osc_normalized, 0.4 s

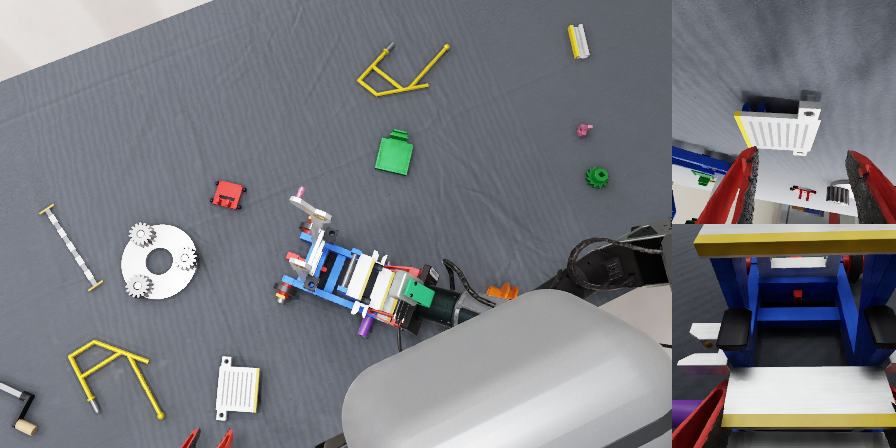R 265 -44 48, 64 59 -49, 67 -74 -1, 72. L 176 308 68, 43 -38 -82, 47 87 -16, 45. Camera 217 68 923, 21 -10 -97, -44 -90 0

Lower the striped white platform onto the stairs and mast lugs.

[0.000, 0.000, 0.000, 0.000, 0.000, 0.000, 0.31, 0.013, -0.001, -0.020, 0.009, -0.008, -0.029, 0.00]
